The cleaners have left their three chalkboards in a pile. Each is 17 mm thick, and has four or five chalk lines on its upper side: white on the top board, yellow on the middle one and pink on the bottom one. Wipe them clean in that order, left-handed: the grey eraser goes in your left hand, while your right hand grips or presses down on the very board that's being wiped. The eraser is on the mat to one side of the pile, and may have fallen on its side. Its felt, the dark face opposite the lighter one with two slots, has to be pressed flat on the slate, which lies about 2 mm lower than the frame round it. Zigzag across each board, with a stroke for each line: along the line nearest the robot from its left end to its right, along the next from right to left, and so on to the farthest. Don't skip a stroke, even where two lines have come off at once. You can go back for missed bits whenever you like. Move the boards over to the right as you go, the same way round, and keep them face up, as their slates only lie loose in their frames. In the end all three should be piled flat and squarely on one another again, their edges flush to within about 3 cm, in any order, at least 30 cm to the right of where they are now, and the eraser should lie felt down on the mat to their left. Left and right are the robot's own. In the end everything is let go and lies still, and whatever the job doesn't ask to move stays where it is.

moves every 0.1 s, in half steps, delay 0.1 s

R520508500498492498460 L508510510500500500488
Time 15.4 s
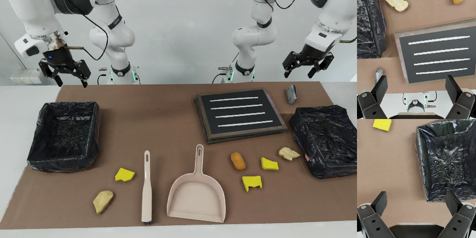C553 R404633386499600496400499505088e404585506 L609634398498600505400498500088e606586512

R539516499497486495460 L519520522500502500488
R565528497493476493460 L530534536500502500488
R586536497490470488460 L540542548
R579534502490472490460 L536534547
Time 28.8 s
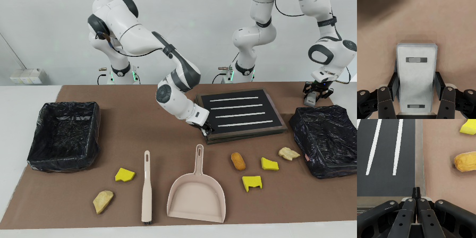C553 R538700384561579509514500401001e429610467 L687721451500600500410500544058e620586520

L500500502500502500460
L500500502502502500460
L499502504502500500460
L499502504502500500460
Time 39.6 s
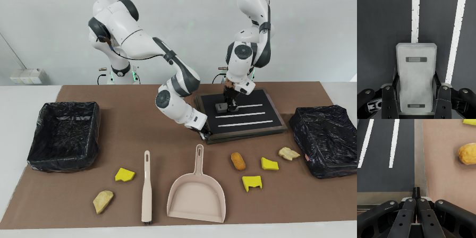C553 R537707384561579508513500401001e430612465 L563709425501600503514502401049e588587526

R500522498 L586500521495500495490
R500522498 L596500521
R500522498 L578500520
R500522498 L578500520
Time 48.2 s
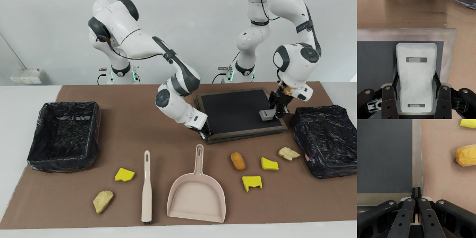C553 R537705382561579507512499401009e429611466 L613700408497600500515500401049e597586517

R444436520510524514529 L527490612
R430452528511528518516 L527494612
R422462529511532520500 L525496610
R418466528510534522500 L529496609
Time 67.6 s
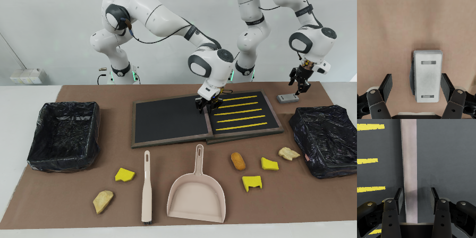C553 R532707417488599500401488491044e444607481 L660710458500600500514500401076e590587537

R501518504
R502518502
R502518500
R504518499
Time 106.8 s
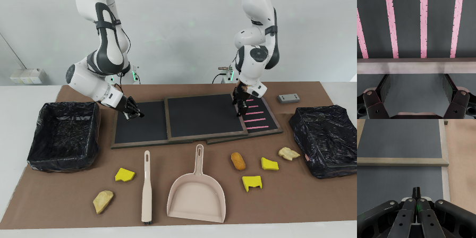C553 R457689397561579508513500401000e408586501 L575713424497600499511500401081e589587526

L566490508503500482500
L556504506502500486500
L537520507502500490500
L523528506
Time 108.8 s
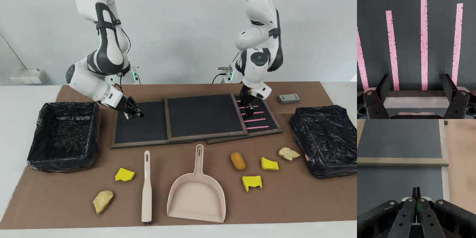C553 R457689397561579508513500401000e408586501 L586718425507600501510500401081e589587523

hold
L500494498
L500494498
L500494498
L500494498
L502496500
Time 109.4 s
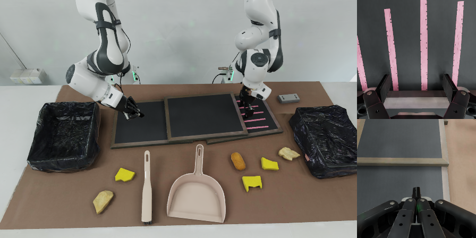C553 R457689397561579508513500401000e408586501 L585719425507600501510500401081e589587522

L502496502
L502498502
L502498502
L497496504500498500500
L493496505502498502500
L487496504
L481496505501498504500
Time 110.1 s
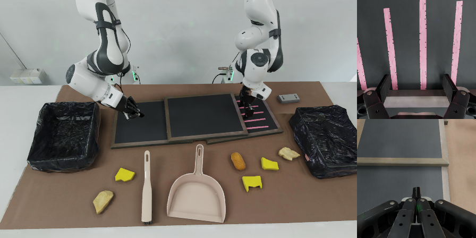C553 R457689397561579508513500401000e408586501 L585719424507600500511500401081e589587522

L471498503501498506500
L463498504501498508500
L449500503500498512500
L438502503501498516500
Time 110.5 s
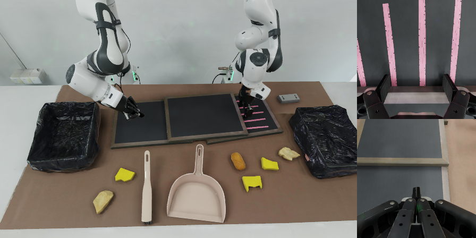C553 R457689397561579508513500401000e408586501 L583718424506600500511499401081e589587522

L427502501501498518500
L411504500500498522500
L393504495500500524500
L384508492499500526500
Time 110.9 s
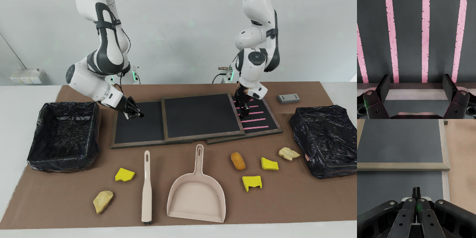C553 R457689397561579508513500401000e408586501 L577718424502600500512499401081e589587523

L376510488500500522500
L372510487501498518500
L368510487501498514500
L371510485502500513500
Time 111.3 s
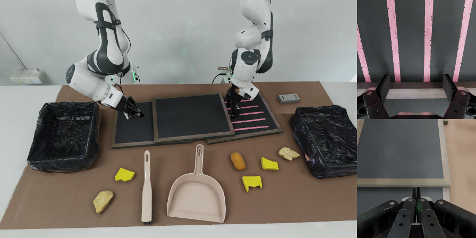C553 R457689397561579508513500401000e408586501 L564717423496600498512499401081e590587520

L373510484502500511500
L375510482502502511500
L375510482504502513500
L373510482506502513500
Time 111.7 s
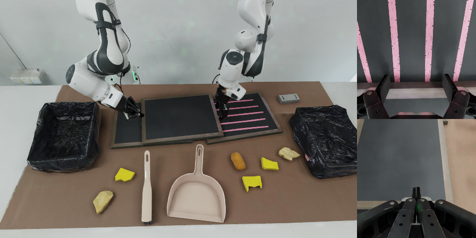C553 R457689397561579508513500401000e408586501 L550717421497600497512497401081e592587514

L373512484506502513500
L369512485505502515500
L370514487508502514500
L374514490510502514500
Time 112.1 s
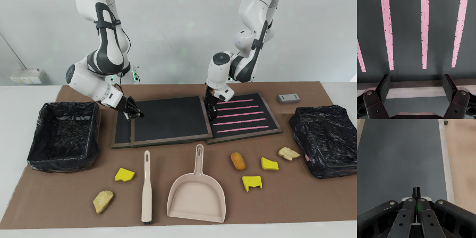C553 R457689397561579508513500401000e408586501 L534717418496600495511496401081e597589501

L384514492510502512500
L394516491510502510500
L408518494509502508500
L415520497509502508500
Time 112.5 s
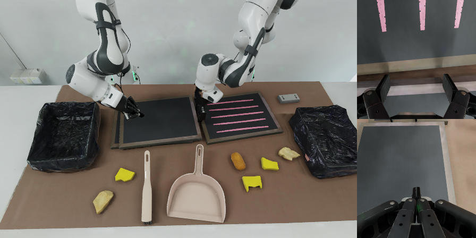C553 R457689397561579508513500401000e408586501 L522716416494600496510496401081e599592492

L424522503509500506500
L500500500500500500500
L500500500
L518502499
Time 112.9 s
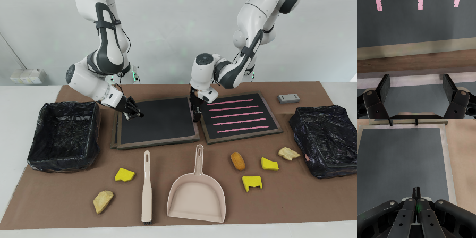C553 R457689397561579508513500401000e408586501 L518715415493600495510496401081e599594489

L516504501
L509504508
L504504511
L504504511
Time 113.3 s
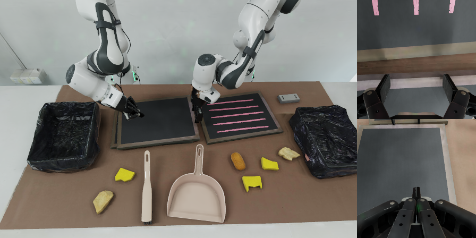C553 R457689397561579508513500401000e408586501 L519715414493600495511496401081e600594489

L506504509
L506504509
L507504507
L505502507
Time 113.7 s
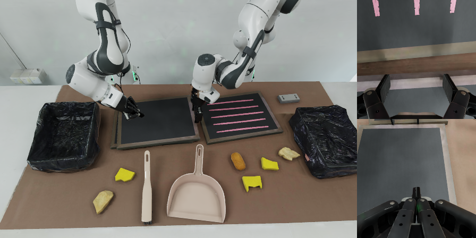C553 R457689397561579508513500401000e408586501 L519715414494600495510496401081e600594489

L503500505
hold
hold
hold
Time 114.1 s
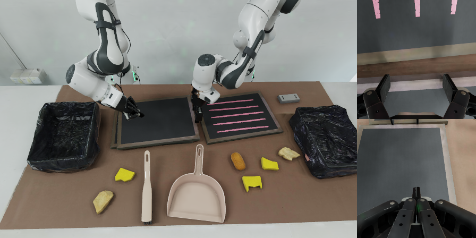C553 R457689397561579508513500401000e408586501 L519716415494600496509496400081e600594489

hold
hold
hold
hold
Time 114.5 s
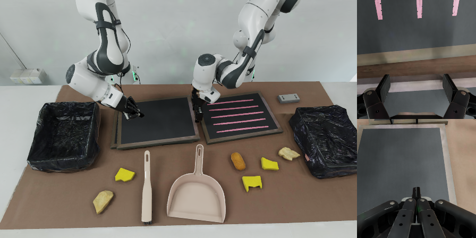C553 R457689397561579508513500401000e408586501 L520715415494600496510496401081e600593490

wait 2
L507490497
L513478494
L526480478
L537486464502502500500
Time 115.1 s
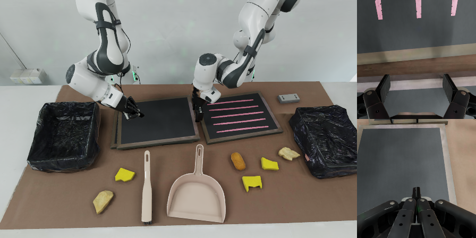C553 R457689397561579508513500401000e408586501 L520714414493600496510497401081e600593490

L530492471
L524502470506502501500
L516506468508502503500
L510508469509502504500
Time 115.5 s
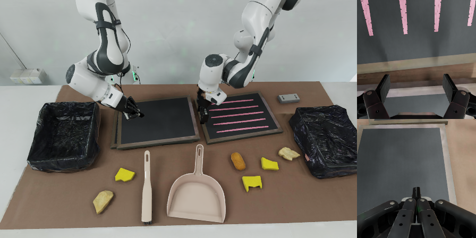C553 R457689397561579508513500401000e408586501 L526713410494600496509497400081e601592491

L503518472507502505500
L494526477507502505500
L491530482507502505500
L487528483505502505500
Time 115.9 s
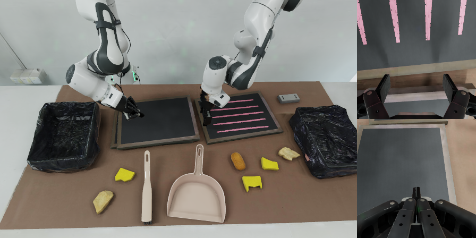C553 R457689397561579508513500401000e408586501 L529714408493600498508498400081e602593490

L485528483505502505500
L485530483
L483526481
L483526481
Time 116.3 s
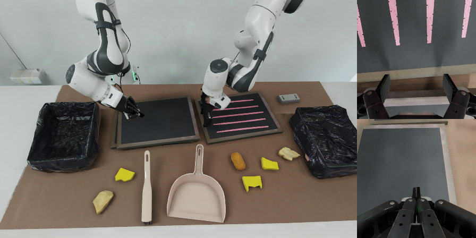C553 R457689397561579508513500401000e408586501 L530716408493600499509500400081e603594488

L481526480
L481524482
L483522483
L483520483
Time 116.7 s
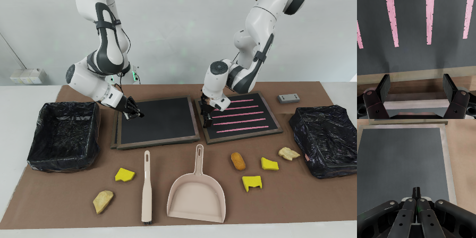C553 R457689397561579508513500401000e408586501 L530717408493600500508501400081e604594487

L483518483
L483518483
L483516483
L484516487
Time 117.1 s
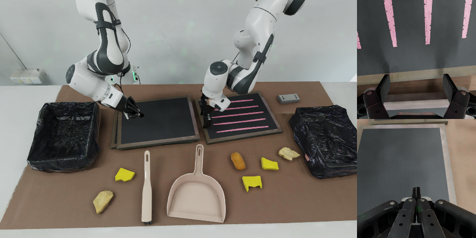C553 R457689397561579508513500401000e408586501 L529717407493600499507500400081e604595485

L485514491
L491510494
L496504497
hold
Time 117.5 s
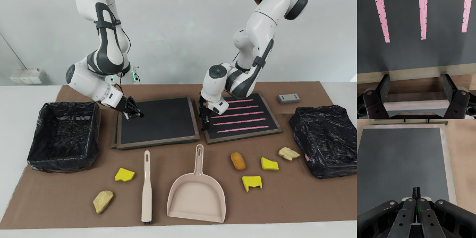C553 R457689397561579508513500401000e408586501 L527720406491600500507501400081e604597482

L504496501
L506496503
L506496503
L506496503
L506496503
L506496503
L506496503
L506496503
L494492501496498497500
L482488501497496495500
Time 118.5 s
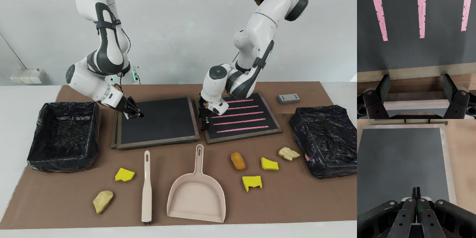C553 R457689397561579508513500401000e408586501 L527719405491600500508501400081e605597481

L471490501
L466494498
L467496494
L471500491
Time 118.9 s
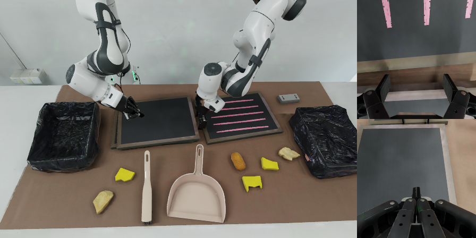C553 R457689397561579508513500401000e408586501 L523718406493600498510498400081e603597482

L469502490
L465502492
L463504491
L463508493505502505500
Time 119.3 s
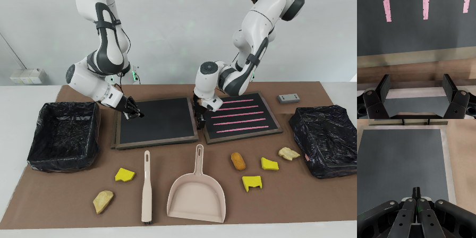C553 R457689397561579508513500401000e408586501 L521717405494600496510497401081e601597482

L467512494505502505500
L464514496505500505500e489520472
L460516495507500505500e487522469
L462518495507500505500
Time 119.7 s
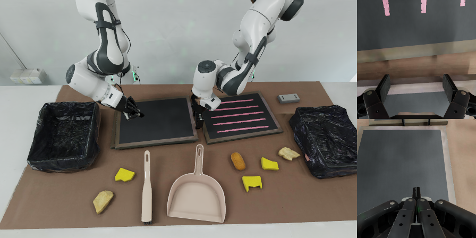C553 R457689397561579508513500401000e408586501 L520716405495600495509496400081e600597482

L466520498507500507500
L471522501509498508500
L475522502509498508500
L475522502509498508500
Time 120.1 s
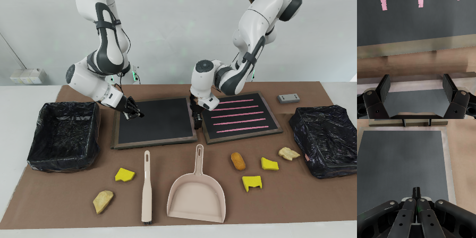C553 R457689397561579508513500401000e408586501 L518715404495600495508495400081e599598482

L475522502509498508500
L475522502509498508500
L481522503509500508500
L485522505509500506500
L487522506507500505500
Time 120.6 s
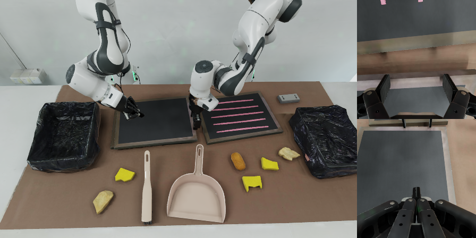C553 R457689397561579508513500401000e408586501 L517715404494600495509496400081e599598481

L487522506507500505500
L489522506508500503500
L489522506508500503500
L488522508506502503500
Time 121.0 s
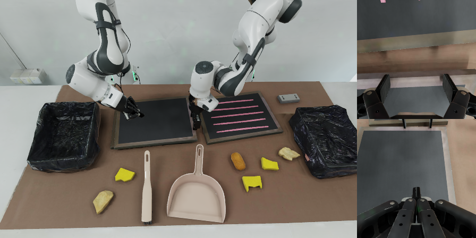C553 R457689397561579508513500401000e408586501 L516716404494600496510497401081e599599480

L490522508506502503500
L490522508506502503500
L490522508506502503500
L490522508506502503500
L490522508506502503500
L490522508506502503500
L497504506506502503500
L505488505506502503500
L521486498506498501500
L534484490505498497500
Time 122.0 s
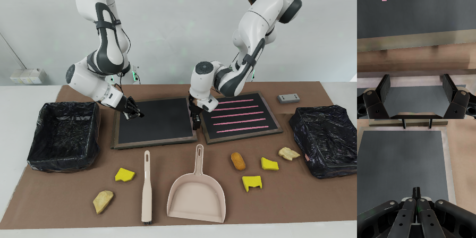C553 R457689397561579508513500401000e408586501 L516716404493600497511498401081e599599480

L539484489503498494500
L539490487503498492500
L537494488502498490500
L534498490502498490500
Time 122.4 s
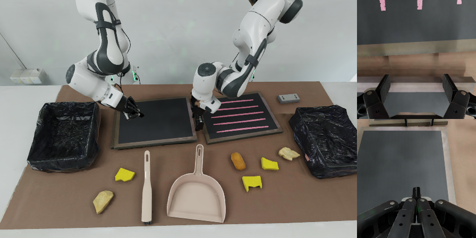C553 R457689397561579508513500401000e408586501 L520716403495600499513499401081e600599480

L528496491502500490500
L522500492499500492500
L516504493499500492500
L514506492497500491500
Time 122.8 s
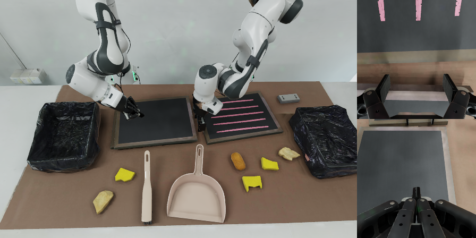C553 R457689397561579508513500401000e408586501 L522717402497600500514501401081e599599479

L512506492497500491500e486502500
L510504492497502493500e486502501
L508498489497502493500
L506492491
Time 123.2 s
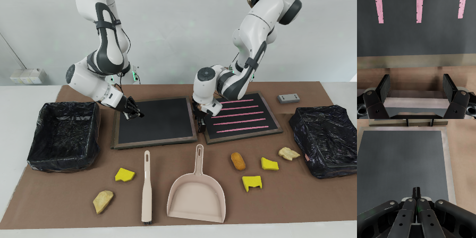C553 R457689397561579508513500401000e408586501 L523720403499600500515501401081e598600478

L506488489
L508488489
L510488490
L510488490
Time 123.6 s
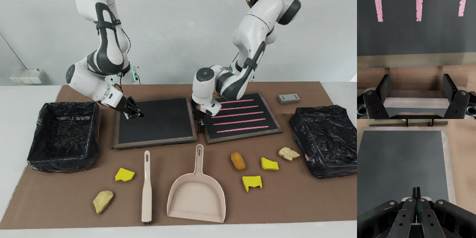C553 R457689397561579508513500401000e408586501 L523720402500600500514500401081e598600478

L510490492
L509492495
L509494497
L506496501
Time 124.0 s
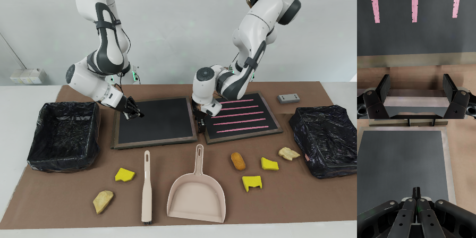C553 R457689397561579508513500401000e408586501 L523719401501600500514499401081e598600478

L504498501
L504498503
L504498503
L504498503
L504498503
L504498503
L504498503
L504498503
L504498503
L504498503
L500506502
L498514502502500502500
L490518500
L484520499502502502500
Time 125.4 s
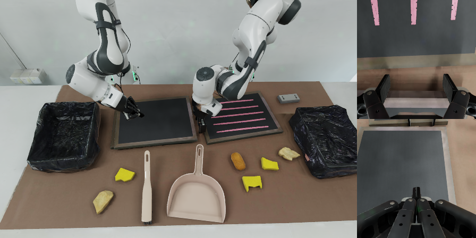C553 R457689397561579508513500401000e408586501 L524719401501600500514499401081e598600478

L474520495500504502500
L466522496502506502500
L466522496
L463520493e481520478
